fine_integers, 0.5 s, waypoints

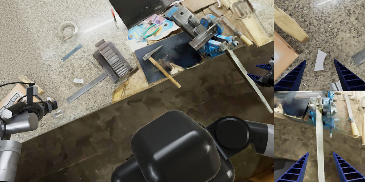R 101 -596 104, 69 12 -71, 18 -98 0, 61. L 500 321 18, 41 -21 -89, -42 -91 2, 69. Camera 152 17 989, 17 -10 -98, -53 -85 0
10080,-59613,10443,-28333,-2553,-11668,6134,50031,32121,1761,28731,-6327,6884,6943

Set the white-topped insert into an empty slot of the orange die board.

10070,-59568,10433,-28209,-2578,-11700,6188,50193,31635,2931,30451,1254,6980,6991
